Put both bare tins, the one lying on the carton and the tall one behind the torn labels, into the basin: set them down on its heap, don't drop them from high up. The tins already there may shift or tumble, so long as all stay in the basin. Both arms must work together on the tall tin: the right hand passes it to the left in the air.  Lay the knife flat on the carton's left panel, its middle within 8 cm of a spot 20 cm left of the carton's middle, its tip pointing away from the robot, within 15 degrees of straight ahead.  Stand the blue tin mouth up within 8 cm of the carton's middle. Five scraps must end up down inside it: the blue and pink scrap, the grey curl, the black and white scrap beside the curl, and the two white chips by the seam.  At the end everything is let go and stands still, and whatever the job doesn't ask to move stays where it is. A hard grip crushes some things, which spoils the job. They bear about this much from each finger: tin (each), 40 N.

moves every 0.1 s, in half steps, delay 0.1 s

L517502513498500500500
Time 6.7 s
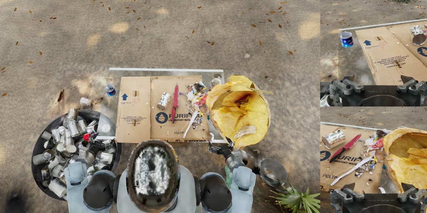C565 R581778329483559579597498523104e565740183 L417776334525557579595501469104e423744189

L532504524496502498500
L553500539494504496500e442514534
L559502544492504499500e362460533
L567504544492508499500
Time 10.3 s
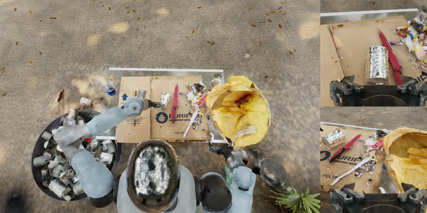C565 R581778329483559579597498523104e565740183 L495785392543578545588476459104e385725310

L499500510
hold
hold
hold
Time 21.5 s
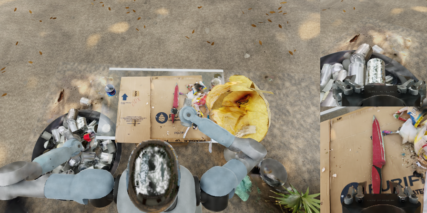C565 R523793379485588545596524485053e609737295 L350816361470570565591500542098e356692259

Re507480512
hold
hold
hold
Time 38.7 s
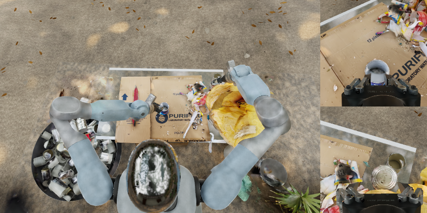C565 R594777427485590541595501531090e608669314 L500784384537582544576500435029e396678327

R508500501e477476514 L500484500
R512500501 L498492500
R514500501
R510500503
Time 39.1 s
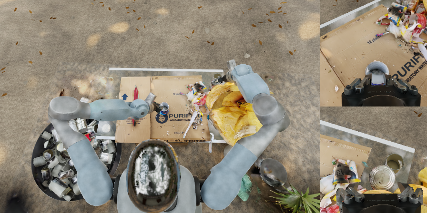C565 R595777427486590541595501532090e605666316 L499782384537582544576500436027e396677327

R510502503e483488511
R512502503e479484511
R516500501
R510498501
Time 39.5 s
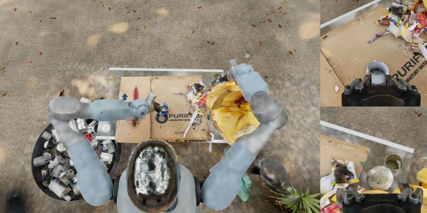C565 R596777428486590541595501532090e603665317 L499782384537582544576500436027e396677327

hold
hold
hold
L494502502498510504495
L488506507499520508495
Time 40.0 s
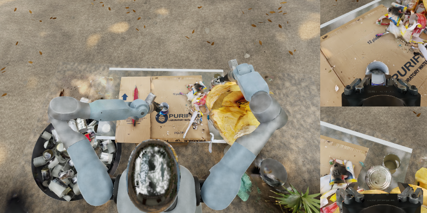C565 R597777428486590541595500532090e602665317 L500782383538583542574500433026e396676327

L477508518499526510500
L473512518497530512500
L469512522497530514500e528452506
L471510522497532516500e541444511
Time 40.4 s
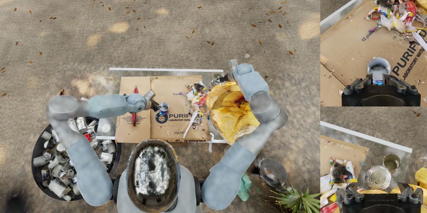C565 R597777428486590541595500532090e602665317 L497784385539586533560503420023e397673326

L470508524497534516500
L468510524497532516500
L468512524497530516500e549464513
L471512522497532514500e557462514
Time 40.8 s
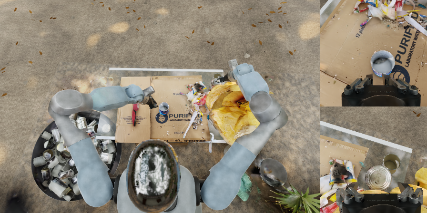C565 R597777428486590541595500532090e602665317 L492786387537591521538506408023e404665329

L470510526499532516500
L468512524499532516500
L473514522497532514500
L469518522497532514500
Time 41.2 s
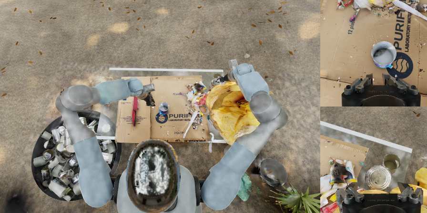C565 R597777428486590541595500532090e602665317 L487788390531594510513506401023e414661332

L471522522497532514500
L471524518497532514500
L481516513499520510500
L483514511499514508500
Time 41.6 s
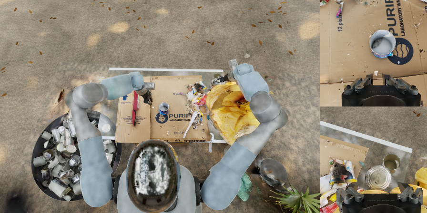C565 R597777428486590541595500532090e602665317 L483791393524597502491505401023e422662335

L485516509497516508500e509524509
L487518509497516508500e507528512
L495514508498512504500
L496508504500508502500
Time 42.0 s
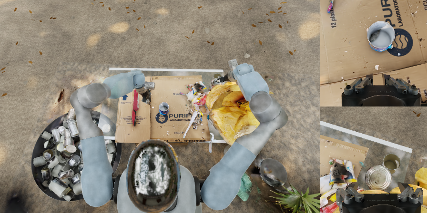C565 R597777428486590541595500532090e602665317 L480794395518598498479502402023e425666337

L494508502498508502500
L490510503498510504500
L490512505498510506500e500522506
L490512503498510504500e496524506
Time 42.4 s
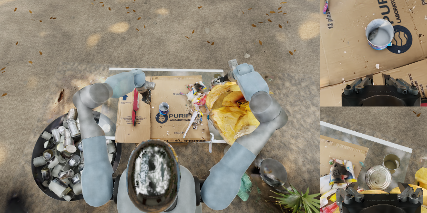C565 R597777428486590541595500532090e602665317 L479795396516599497473501404023e426667337

L498508502
L498504502
hold
hold
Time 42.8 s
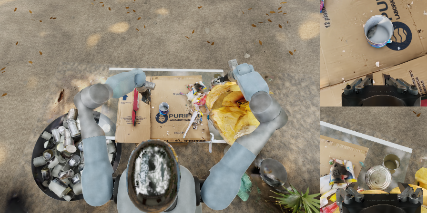C565 R597777428486590541595500532090e602665317 L478796396515599496471501404023e426670338

hold
L510512495
L522522493
L527538490
L529546490
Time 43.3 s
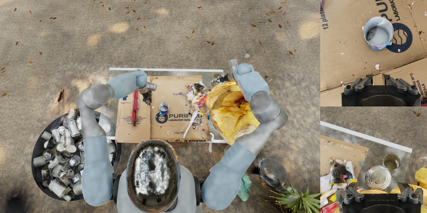C565 R597777428486590541595500532090e602665317 L481799395515599496470500405023e427672339

L516542493e503544508
L506534498e492540505
L500524502
L500520500
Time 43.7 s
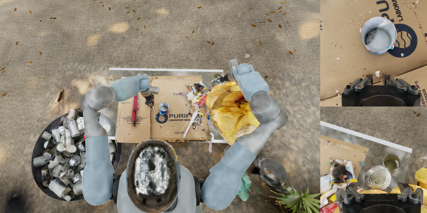C565 R597777428486590541595500532090e602665317 L483807394515599495470500405023e428678340

L500512502
L502508502
L500504502500500502495e488520501
L500506500500500502495e486522499
